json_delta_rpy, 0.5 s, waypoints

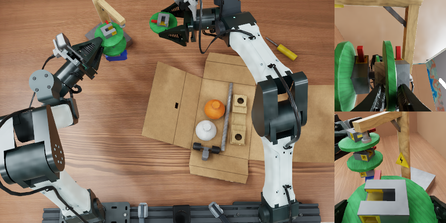R 511 39 208, 6 98 -19, 99 -8 -12, 78. L 443 214 223, 73 -67 11, -7 8 99, 9. Camera 20 2 890, 32 4 -95, -1 -100 -5

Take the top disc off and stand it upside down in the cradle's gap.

{"right": {"position": {"x": -0.6, "y": 0.4, "z": -0.2}, "rotation": {"roll": -0.2, "pitch": 0.2, "yaw": -0.1}, "grip": 0.39}, "left": {"position": {"x": 3.9, "y": -12.0, "z": 0.0}, "rotation": {"roll": 0.3, "pitch": -0.4, "yaw": -0.2}, "grip": 0.00}}
